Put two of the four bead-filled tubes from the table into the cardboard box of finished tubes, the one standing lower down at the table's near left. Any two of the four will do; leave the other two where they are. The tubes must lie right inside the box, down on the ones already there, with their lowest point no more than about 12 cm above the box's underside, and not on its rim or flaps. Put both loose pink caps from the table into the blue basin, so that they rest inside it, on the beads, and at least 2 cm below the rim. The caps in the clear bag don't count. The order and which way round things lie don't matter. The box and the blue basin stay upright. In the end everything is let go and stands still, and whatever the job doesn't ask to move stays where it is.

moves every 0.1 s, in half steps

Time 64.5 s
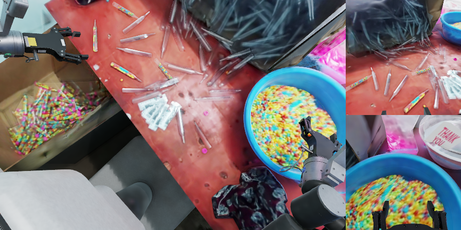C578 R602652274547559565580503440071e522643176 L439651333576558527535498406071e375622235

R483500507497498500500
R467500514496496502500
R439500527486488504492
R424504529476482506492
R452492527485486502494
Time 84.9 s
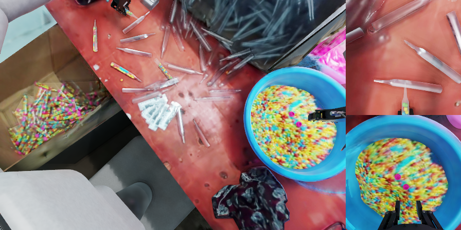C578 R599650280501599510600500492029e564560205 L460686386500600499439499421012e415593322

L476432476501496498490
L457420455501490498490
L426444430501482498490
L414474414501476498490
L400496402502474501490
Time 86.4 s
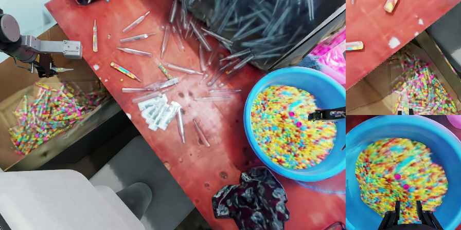C578 R599650280501599510600500492029e564560205 L401688326501600507504507400012e366557291

L430602425499472502490
L443612437499472502490
L448618441499472502490
L457624452499484502490
L462628456497494503490
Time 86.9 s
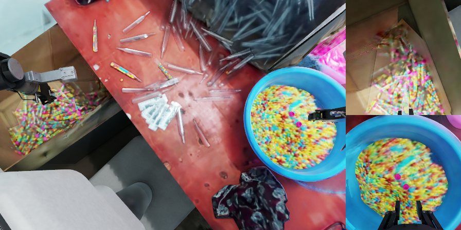C578 R599650280501599510600500492029e564560205 L389716313499600508527508404012e373572302

L471632466
L476634473
L483632483
L488630487e544628483
L491610489e528610466
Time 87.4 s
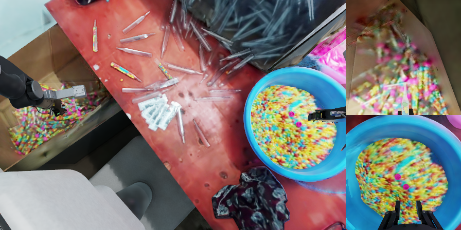C578 R599650280501599510600500492029e564560205 L385748310499600507526507404012e388601309

L489592488
L491564492
L500544494
L498522499500500500518
L501512498501500498518
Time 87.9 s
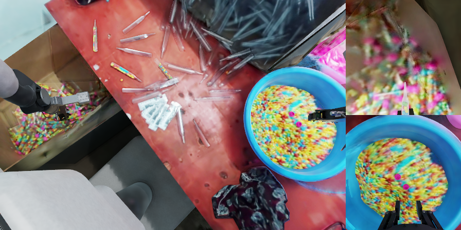C578 R599650280501599510600500492029e564560205 L384760308498600507526507404019e392614303

L503504500501500498516
hold
hold
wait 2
L503480500
L503460500
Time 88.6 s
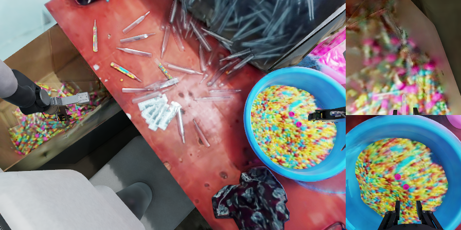C578 R599650280501599510600500492029e564560205 L384758308499600507526507404029e391611304

L500422506
L503396505
L508376509
L515370510
L524370515
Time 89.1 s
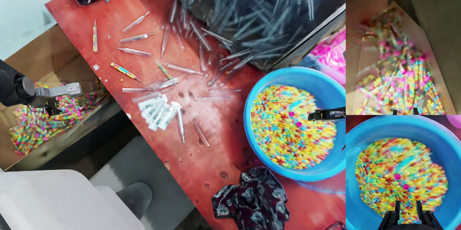C578 R599650280501599510600500492029e564560205 L385731309498600507525507403029e380586307

L534372519
L547374525500508497500
L554378529500518497500
L566384537501526498500
L573388538501532498500e493422472
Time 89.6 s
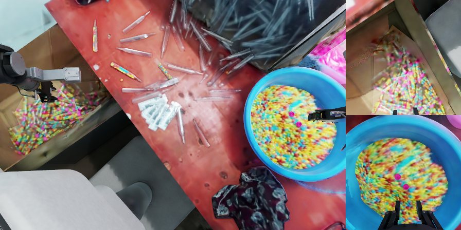C578 R599650280501599510600500492029e564560205 L397701314499600506510506401029e370562298

L583396541500534497500e503436484
L579406535499536502500
L594418535500536500500
L609426534500536497500
L621442532500536497500
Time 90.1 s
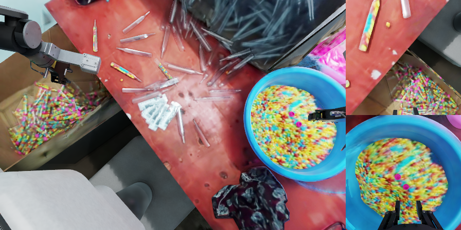C578 R599650280501599510600500492029e564560205 L420680322499600504478503403029e371556297

L628454530500536497500
L638472522498536496500
L636484521500536497500
L638494515497536497500
L641498512497534497500
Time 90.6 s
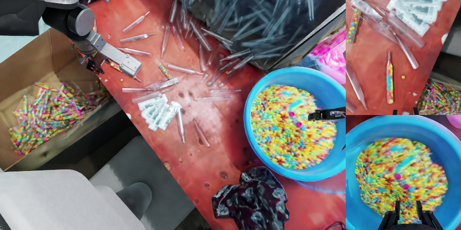C578 R599650280501599510600500492029e564560205 L451675327499600502447502415029e379577308

L643498513497534497500
L642498510495536496500
L637498511497534497500e609562540
L631498511498532499500e616524543
L610496511498526499500
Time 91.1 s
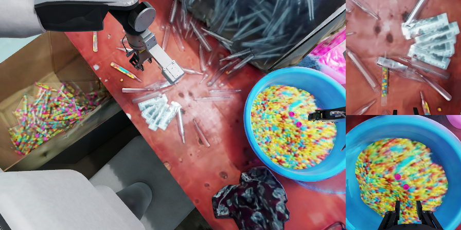C578 R599650280501599510600500492029e564560205 L483676330500600499424500435029e403595318

L589494514500520500500
L560498510500510500500
L542498507
L519500503
L506498500e509486505
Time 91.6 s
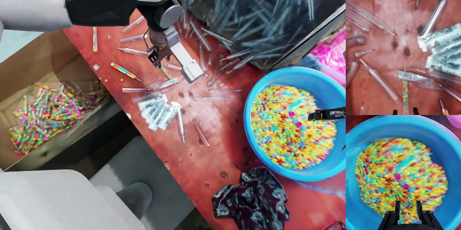C578 R599650280501599510600500492029e564560205 L495676331501600499420500440029e415595321

L499500502e502486504
L498498506
L499500504
hold
hold
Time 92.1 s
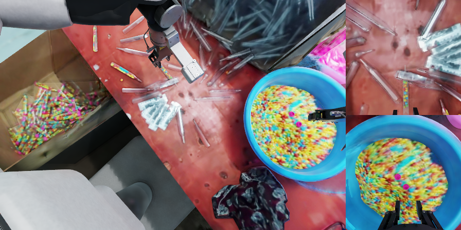C578 R599650280501599510600500492029e564560205 L495676331500600499420500440029e416594322

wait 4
L509522484
L519544469
L519558461
L515558465e527510500
L506544481500502500492e520496502
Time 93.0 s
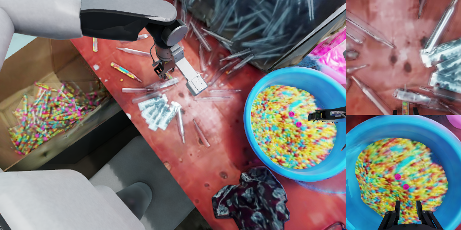C578 R599650280501599510600500492029e564560205 L498686325501600499420500440028e420597321

L500526494502502501492
L502510501502502501494
L503504497
L501500498500500500479
L501498498500500500479e506480508
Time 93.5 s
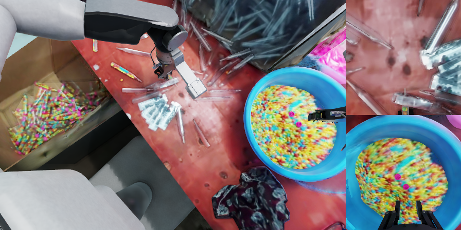C578 R599650280501599510600500492029e564560205 L498689325500600499420500440011e421596322

L501498498500500500489e506480508
L499498504502502501490
L501498498500500500490
L501500496
hold
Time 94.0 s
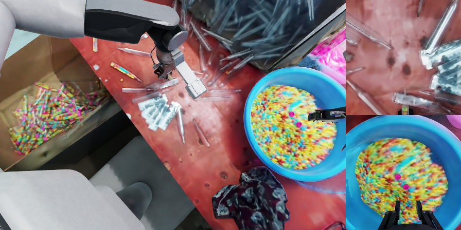C578 R599650280501599510600500492029e564560205 L498688325500600500420500440011e422594322

hold
hold
L497478500
L493456499
L463434505501496498490
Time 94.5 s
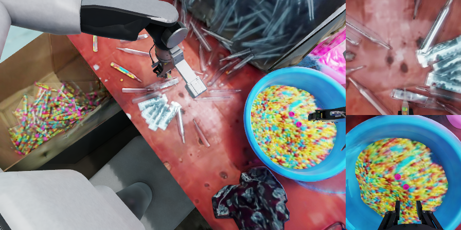C578 R599650280501599510600500492029e564560205 L497683324500600500420500440011e418591322

L435420507501492498490
L397444511501480498490
L378470512503472497490e381454475
L361494513503470500490e377458461
L359500512502470501490
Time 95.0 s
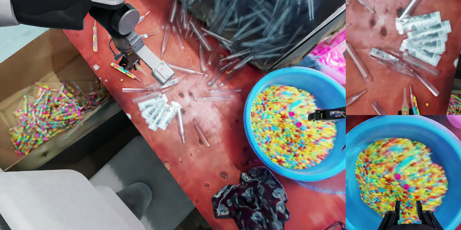C578 R599650280501599510600500492029e564560205 L470673327502600502433502426011e393581317

L362504509500470500490
L359504509502470501490
L359504509502470501490
L357506508502468501490
L356508507502468501490
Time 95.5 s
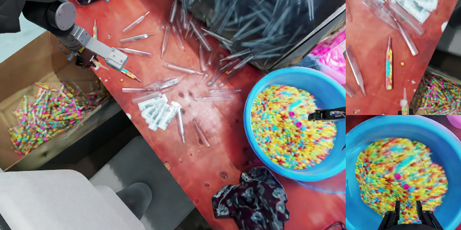C578 R599650280501599510600500492029e564560205 L437674330502600504455504411011e370569300

L359512504500468500490
L362528496500468500490e466442438
L362542493502468501490e481446454
L368564480500470506490
L378578473499468504490
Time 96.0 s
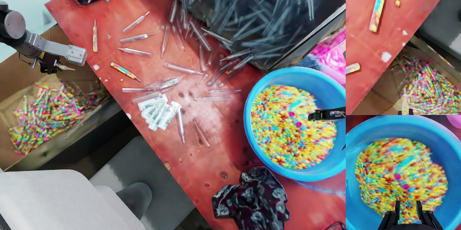C578 R599650280501599510600500492029e564560205 L406684329502600506480507402011e363560289

L395592462499470502490
L404600461500470503490
L418610457499472502490
L425614464499474502490e541548568
L436618470499486502490e558566583
